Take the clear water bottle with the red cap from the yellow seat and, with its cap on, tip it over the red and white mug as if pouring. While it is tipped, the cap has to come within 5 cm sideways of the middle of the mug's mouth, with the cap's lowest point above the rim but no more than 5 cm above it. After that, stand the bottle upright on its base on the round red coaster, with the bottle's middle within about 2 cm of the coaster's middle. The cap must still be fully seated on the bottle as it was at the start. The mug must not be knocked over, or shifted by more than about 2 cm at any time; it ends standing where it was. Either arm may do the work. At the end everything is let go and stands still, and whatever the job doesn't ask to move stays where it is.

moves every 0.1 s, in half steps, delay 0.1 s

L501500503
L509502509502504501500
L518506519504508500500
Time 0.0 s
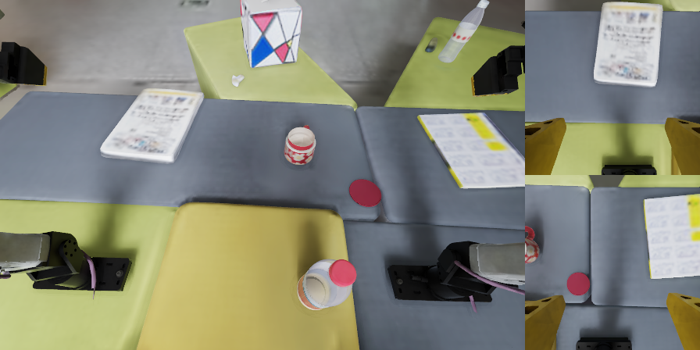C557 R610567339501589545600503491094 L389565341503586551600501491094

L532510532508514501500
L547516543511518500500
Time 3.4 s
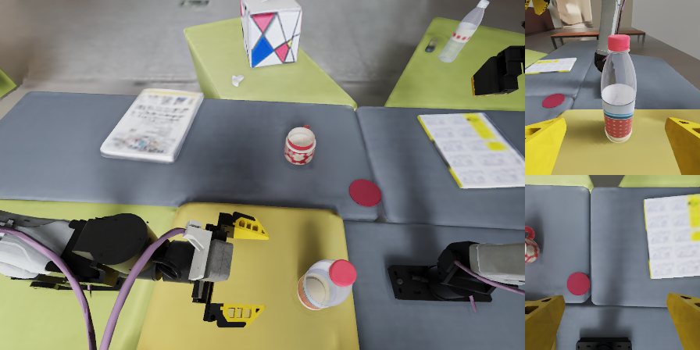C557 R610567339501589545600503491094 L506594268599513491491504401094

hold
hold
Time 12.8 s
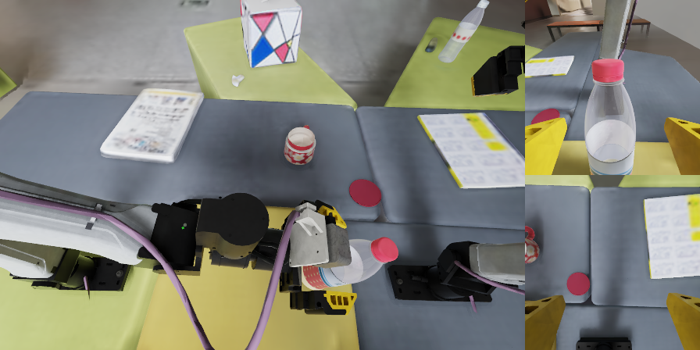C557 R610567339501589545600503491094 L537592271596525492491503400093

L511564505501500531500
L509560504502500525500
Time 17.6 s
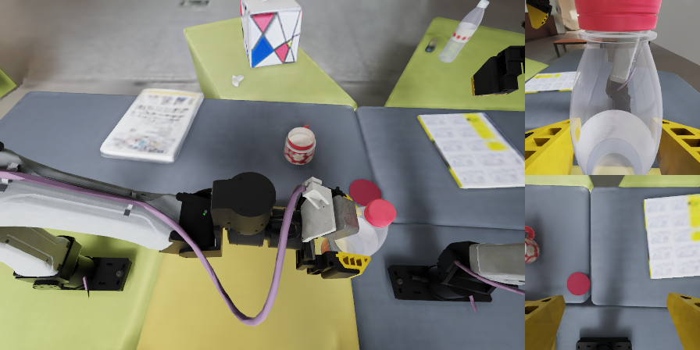C557 R610567339501589545600503491094 L543587278599509492492503400064

L502514501
L502514501
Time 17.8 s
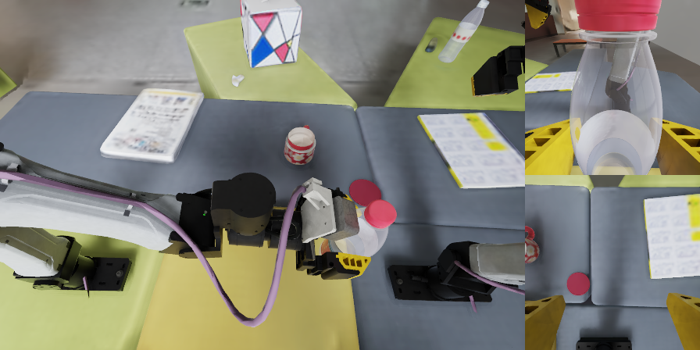C557 R610567339501589545600503491094 L543587278599510492492503400064

L501514503
L501514503
L501514503
L501514503
L502512501
L501512503
L501510503
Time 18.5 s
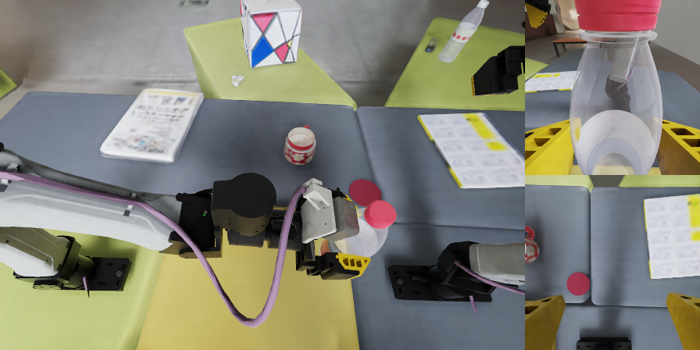C557 R610567339501589545600503491094 L543588278599510492492503400064

L502508501
L502508501
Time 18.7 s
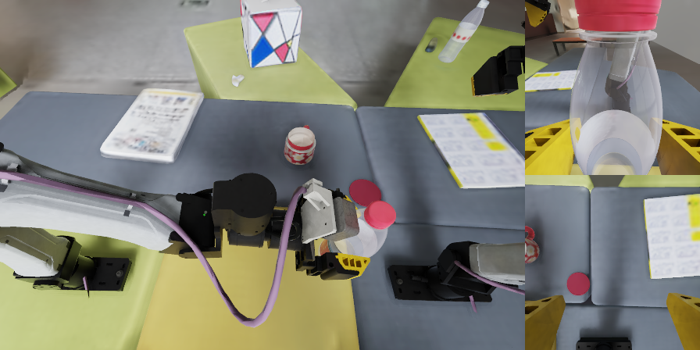C557 R610567339501589545600503491094 L543588278599511492492503400064

L502506501
L502506501
hold
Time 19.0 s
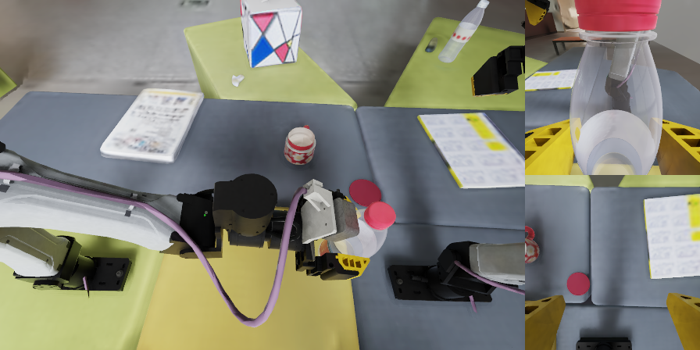C557 R610567339501589545600503491094 L543589278599511492492503400064

L503500532498490499490
L506498562498478499490
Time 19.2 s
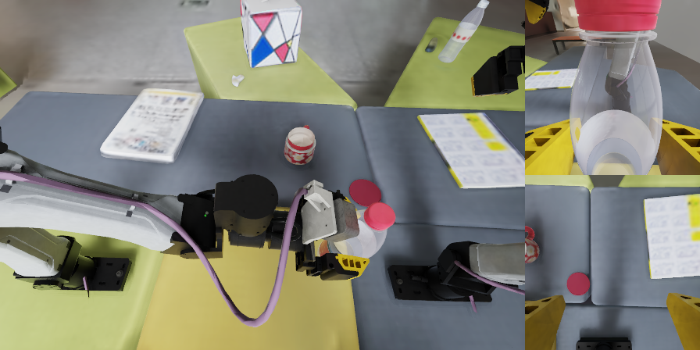C557 R610567339501589545600503491094 L543589278599511492492503400064

L508496571498474499490
L508492591496468500490
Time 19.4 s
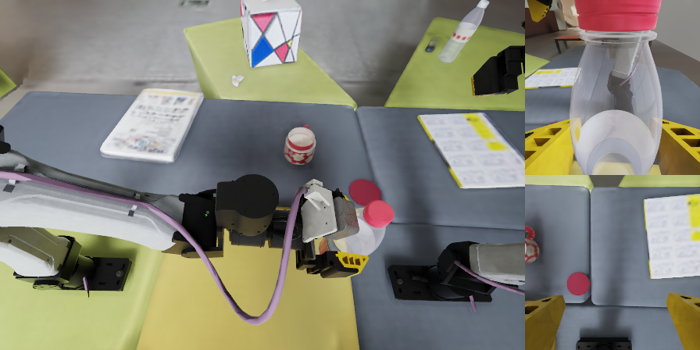C557 R610567339501589545600503491094 L543591282599512497497503400064

L508486600492464499490
L510478601491464496490
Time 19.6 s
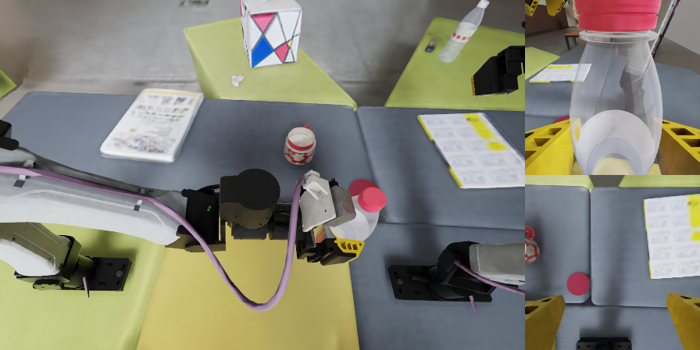C557 R610567339501589545600503491094 L543593289599515505505502400064

L511472603487462494490
L510472605483462495490
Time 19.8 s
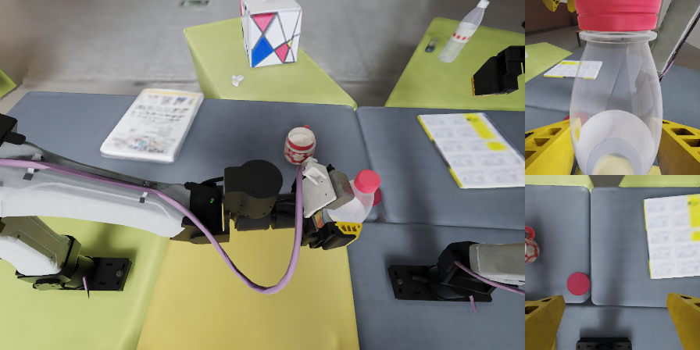C557 R610567339501589545600503491094 L544592296598515514514500401064

L507474593482466496490
L504478596476466496490
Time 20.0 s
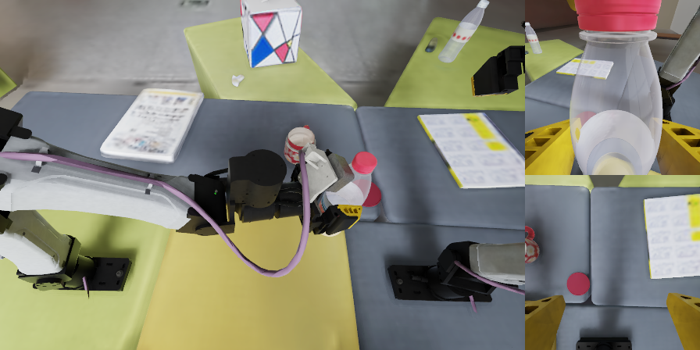C557 R610567339501589545600503491094 L544592303596515522523495403064

L503480597469464495490
L503482578474472495490
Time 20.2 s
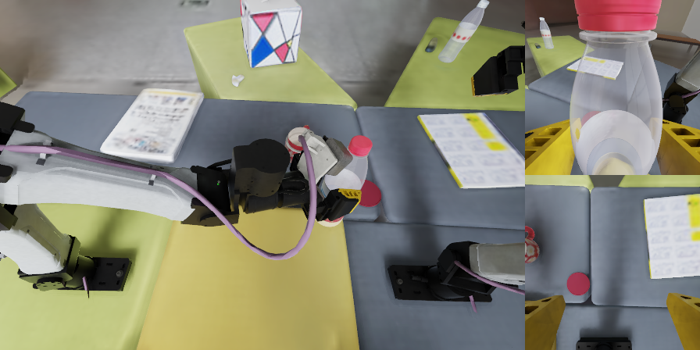C557 R610567339501589545600503491094 L544591309594517529531490405064

L501484577470472493490
L498486578464472493490
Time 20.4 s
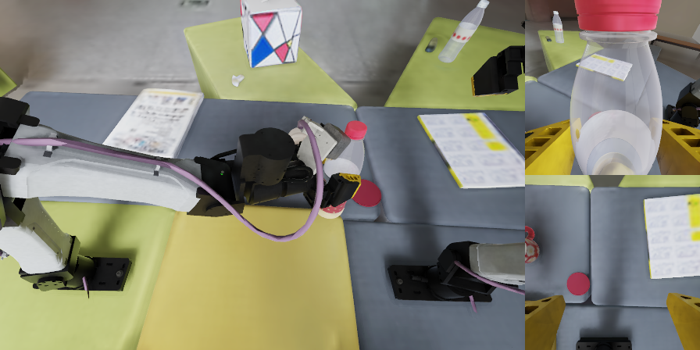C557 R610567339501589545600503491094 L544592315592519534537484409064

L499486582458470490490
L497484586453468488490
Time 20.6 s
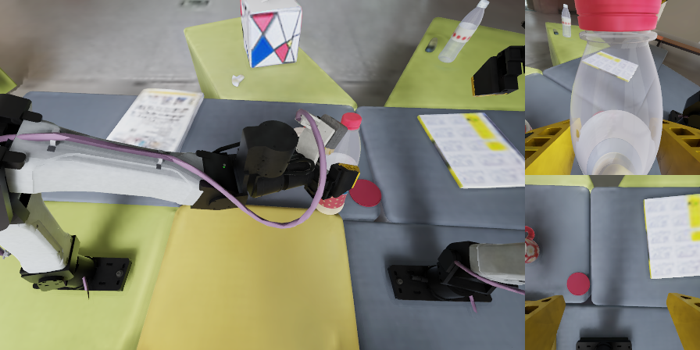C557 R610567339501589545600503491094 L544592320590521538543475413064

L494486583452470485490
L495492576450470484490
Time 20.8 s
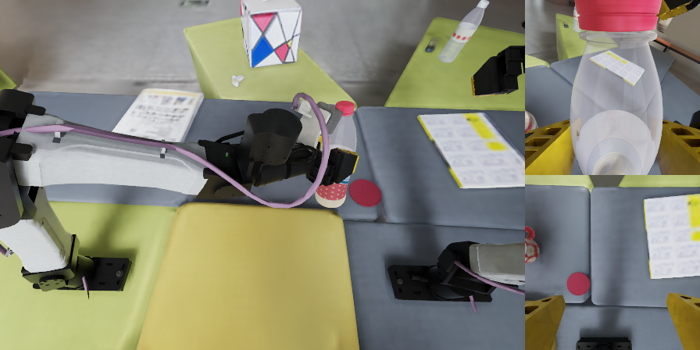C557 R610567339501589545600503491094 L543592326587523543549464420064

L496498568449474482490
L496504564447476481490
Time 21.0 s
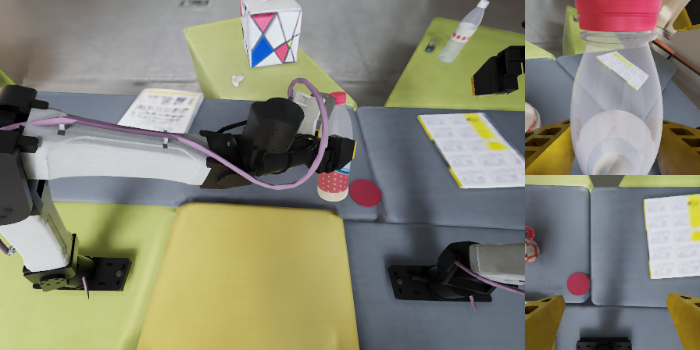C557 R610567339501589545600503491094 L543592330585526546553454429064

L495508557448478479490
L496510553447480477490
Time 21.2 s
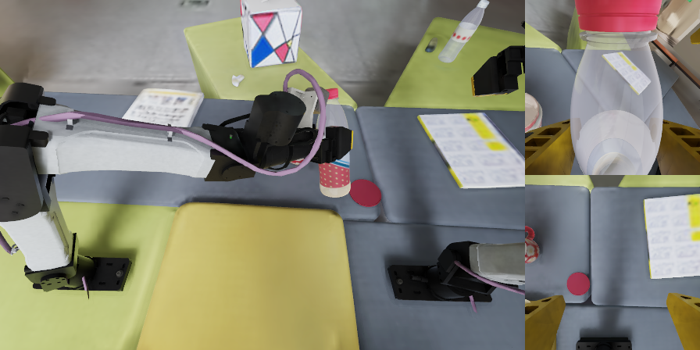C557 R610567339501589545600503491094 L542595334583529549556444439064

L498512543448484475490
L502512536447486472490
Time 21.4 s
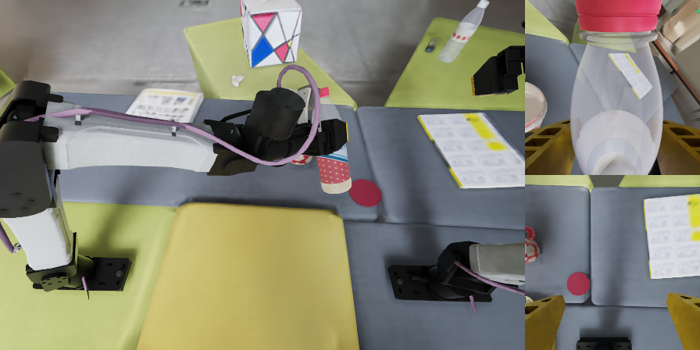C557 R610567339501589545600503491094 L542597338581531550556434450064

L504512526446490469490
L506510520446492469490
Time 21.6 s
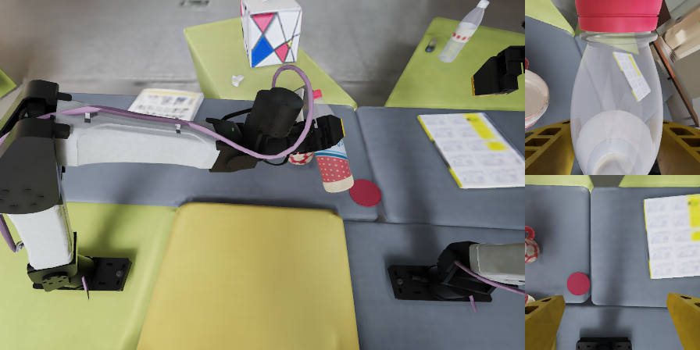C557 R610567339501589545600503491094 L541601339581534549555426461064

L507510514447496468490
L507508510447498468490
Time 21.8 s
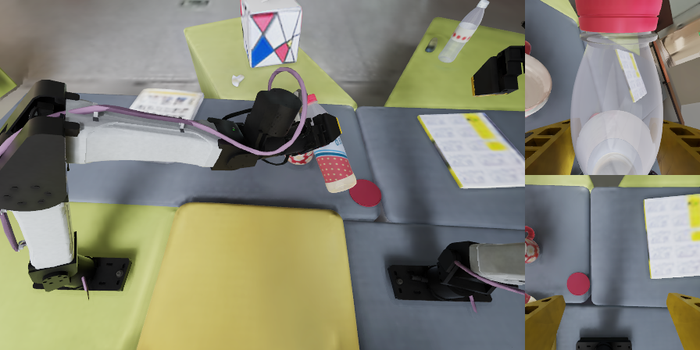C557 R610567339501589545600503491094 L542603340581535546551419472064

L508510506447500466490
L508510501451500467490
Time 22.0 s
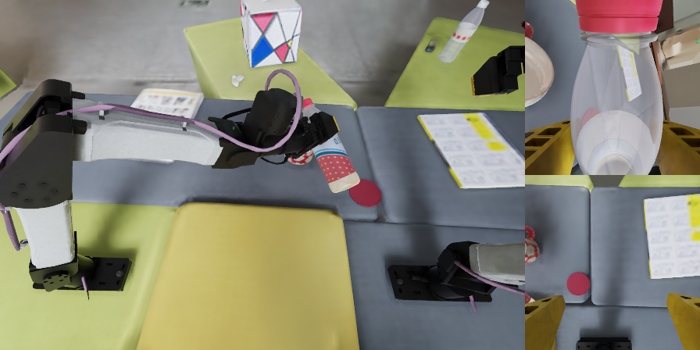C557 R610567339501589545600503491094 L542604340583536543546413484064

L507508499461502474490
L505508498465502476490
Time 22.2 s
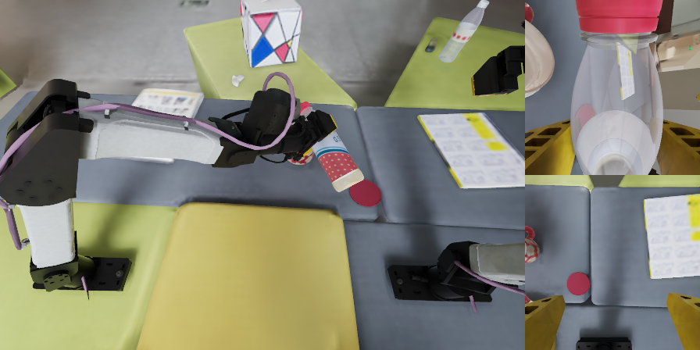C557 R610567339501589545600503491094 L542606340585535540541409494064

L505504498465502476490
L504504500465502476490
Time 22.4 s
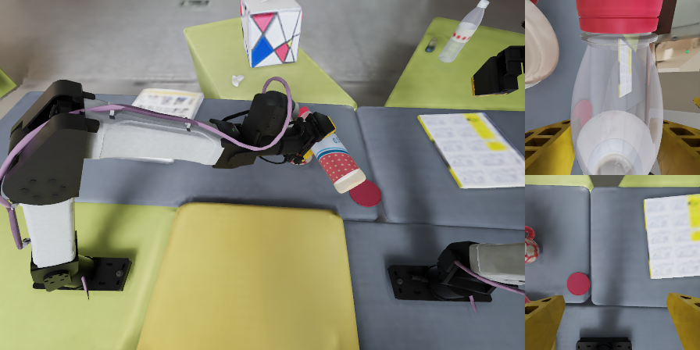C557 R610567339501589545600503491094 L543607339586535537537407501064

L503504503459500473490
L503504503456500472490
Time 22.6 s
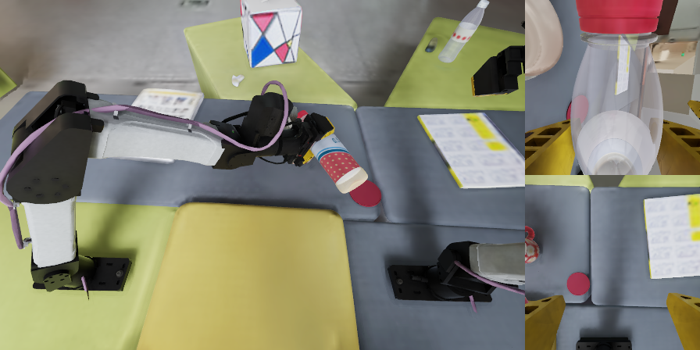C557 R610567339501589545600503491094 L543608338587534535533406509064

L502502501454502471490
L504496500456502472490
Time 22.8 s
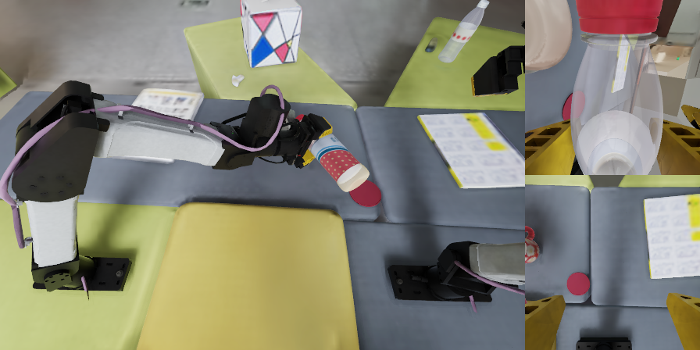C557 R610567339501589545600503491094 L543609338589533532528406520064

L504490500468502477490
L504486500479502482490
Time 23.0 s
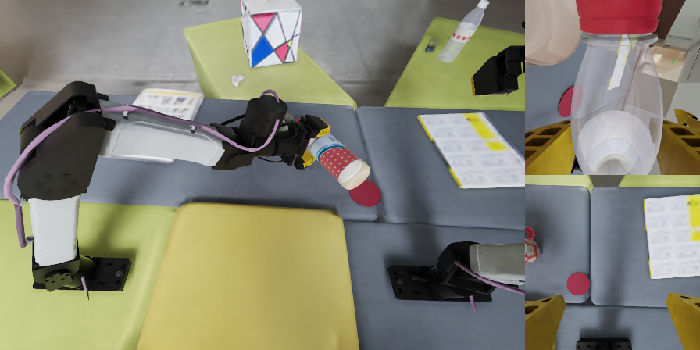C557 R610567339501589545600503491094 L543609338590532530524407529064

L503486499490504489490
L502488501493504490490
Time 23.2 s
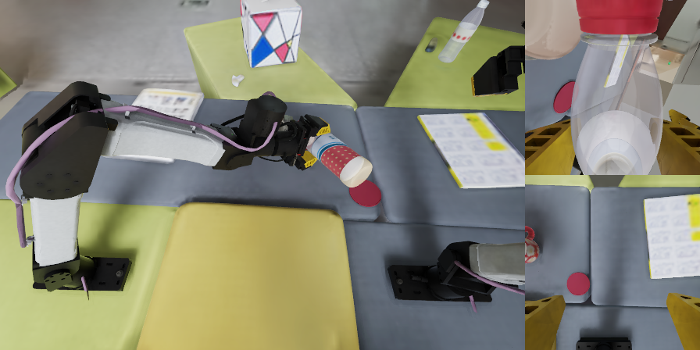C557 R610567339501589545600503491094 L544609338591531529521408532064

L499492502496502494490
L498492504498502495490
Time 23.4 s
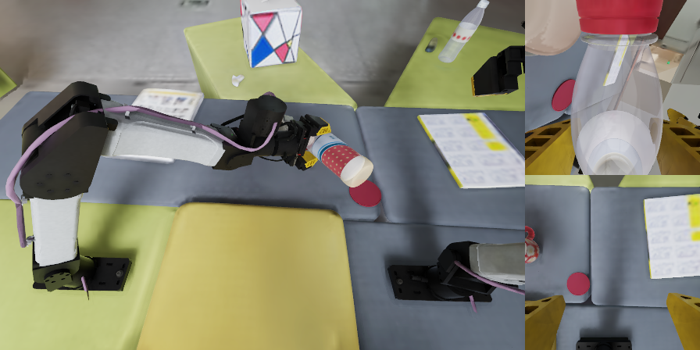C557 R610567339501589545600503491094 L544608338591530528521408533064

L498494504
L499494502
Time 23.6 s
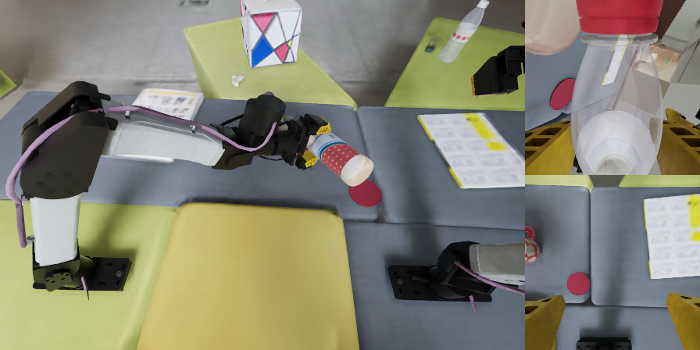C557 R610567339501589545600503491094 L544608338591530528520408533064

hold
hold
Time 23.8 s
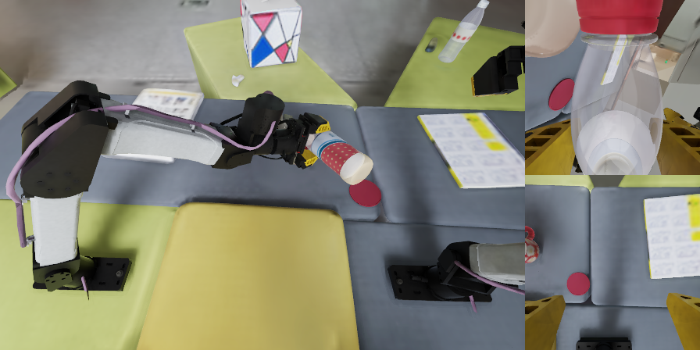C557 R610567339501589545600503491094 L544607338592529527519408533064

hold
hold
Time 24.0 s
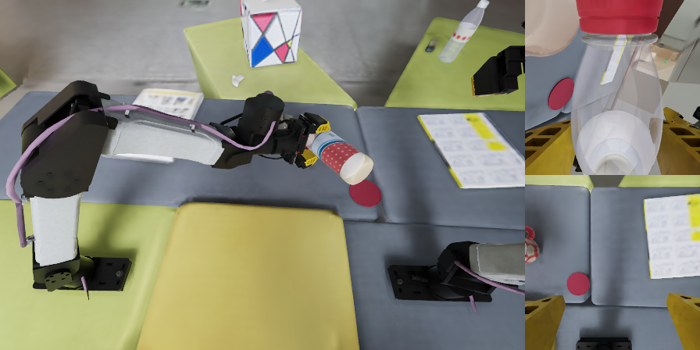C557 R610567339501589545600503491094 L544607338592529527519408533064

L500490500513500506490
L500480500524500511490
L503472499538500519490
